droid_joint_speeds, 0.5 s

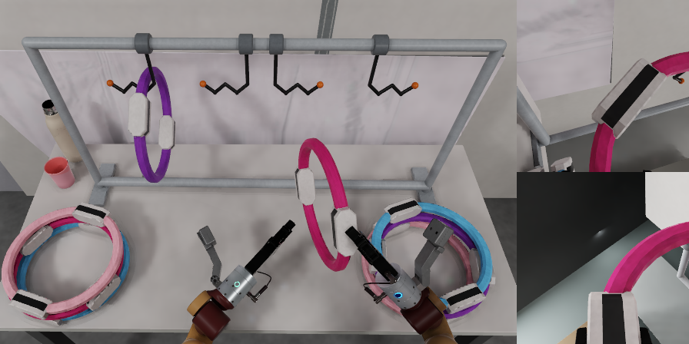R joints 0 35 -8 -99 94 19 62, 391 -162 339, 34 65 69, 82 16 -55, 38. L joints -4 2 20 -88 -81 20 -16, 506 -72 144, 70 -69 16, -28 -6 96, 55. Camera 1 1 1008, 62 -1 -79, -2 -100 -1

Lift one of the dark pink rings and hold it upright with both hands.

[0.00, 0.00, 0.00, 0.00, 0.00, 0.00, 0.00, 1.00, -0.06, -0.10, 0.07, 0.09, 0.08, -0.08, 0.03, 0.20]
